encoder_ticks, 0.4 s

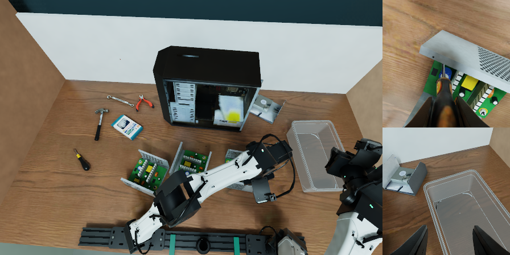R joints -41 55 52 -28 -23 -11, 274 -408 286, 85 -23 -47, -28 -96 -5, 38. L joints -62 125 115 -67 5 105, 222 -176 136, 4 -23 -97, -23 95 -23, 19. Camera 6 48 870, 50 3 -87, 6 -100 0
1580,2670,2637,1726,1783,1926,38,1344,3476,3356,1291,2103,3246,19

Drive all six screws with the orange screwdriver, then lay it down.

1580,2670,2637,1726,1783,1926,39,1355,3470,3409,1253,2105,3365,0
